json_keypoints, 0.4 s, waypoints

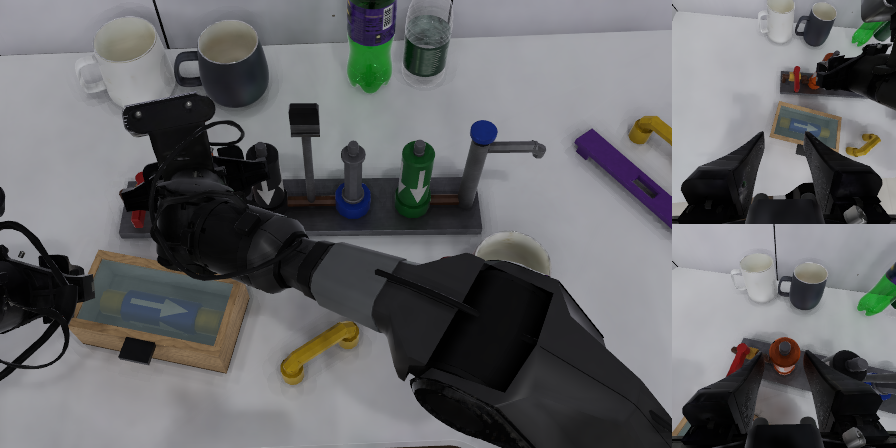R 401 157 111, 71 20 -67, 28 -96 1, 49. L 236 264 170, 55 -5 -84, 5 -99 9, 49. Camera -23 -13 719, 50 3 -86, 2 -100 -2
{"right": {"points": [315.8, 133.1, 191.7, 391.8, 190.3, 110.8, 410.9, 123.7, 111.4]}, "left": {"points": [170.3, 270.5, 269.9, 237.6, 230.0, 172.8, 234.3, 298.5, 166.4]}}

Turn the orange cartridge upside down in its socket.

{"right": {"points": [326.7, 134.4, 182.7, 402.1, 192.6, 101.7, 421.1, 124.9, 101.2]}, "left": {"points": [170.4, 270.6, 270.1, 237.6, 229.2, 173.1, 234.3, 299.1, 166.4]}}
